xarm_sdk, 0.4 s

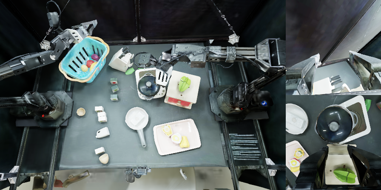R 79 -88 179, 5 21 -98, 97 -26 0, 40. L 292 203 315, 79 -61 -5, -46 -65 60, 68. Camera -267 -13 872, 36 0 -93, -3 -100 -1
right.set_servo_cartesian([78.8, -87.8, 179.0, -179.8, -12.8, 74.9])
right.set_gripper_position(506)
left.set_servo_cartesian([292.1, 202.6, 314.5, 94.7, -53.2, 48.8])
left.set_gripper_position(850)

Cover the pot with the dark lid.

right.set_servo_cartesian([74.9, -110.8, 190.4, -179.9, -13.1, 74.6])
right.set_gripper_position(515)
left.set_servo_cartesian([292.1, 202.7, 314.4, 94.7, -53.3, 48.8])
